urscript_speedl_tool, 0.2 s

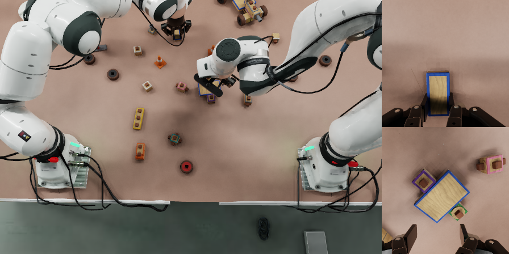R 107 1034 557, -1 97 25, -80 -16 58, 68. L -67 1113 819, 0 100 0, 99 0 16, 31. Camera 1123, 0 95 31, 100 0 0

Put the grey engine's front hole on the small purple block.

speedl(in_tool([-0.024, -0.056, -0.019, 0.10, 0.07, 1.18]), a=5) # right
rq_move(64) # right
speedl(in_tool([0.000, 0.000, 0.000, 0.00, 0.00, 0.00]), a=5) # left
rq_move(254) # left
